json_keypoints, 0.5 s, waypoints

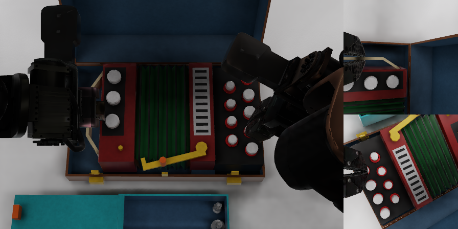R 442 -115 79, 13 28 -95, 92 -40 1, 0. L 460 158 73, 31 0 -95, 4 -100 1, 5. Camera 159 0 861, 36 2 -93, 3 -100 -1
{"right": {"points": [426.5, -148.4, 192.8, 433.1, -111.1, 78.5, 451.5, -119.1, 78.7]}, "left": {"points": [422.7, 157.3, 187.4, 460.5, 145.3, 73.4, 459.6, 170.4, 73.3]}}

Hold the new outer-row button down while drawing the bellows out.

{"right": {"points": [426.1, -147.8, 197.7, 431.8, -110.6, 83.4, 450.2, -118.5, 83.4]}, "left": {"points": [422.2, 159.4, 187.4, 459.9, 150.1, 73.5, 459.2, 170.1, 73.4]}}
